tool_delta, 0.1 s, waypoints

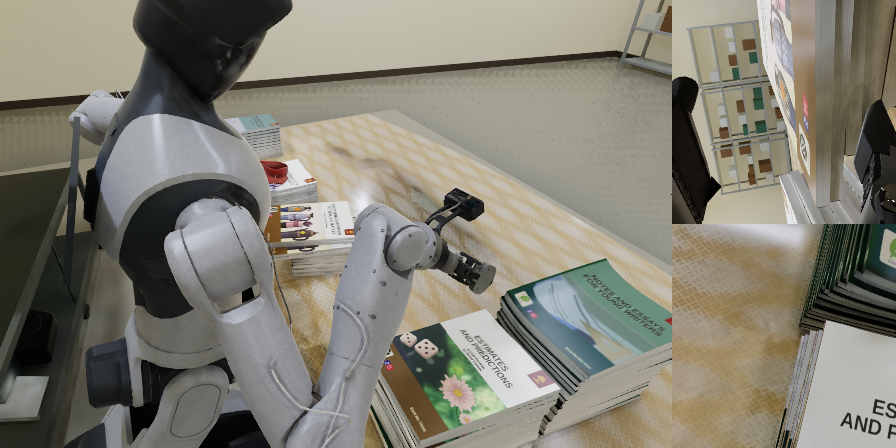R 252 536 679, 69 57 44, 56 -3 -83, 121. L -243 709 1153, 97 19 -12, -19 98 3, 67. Camera 853, 0 54 84, 100 0 0

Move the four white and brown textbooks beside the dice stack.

L499506501501500500499
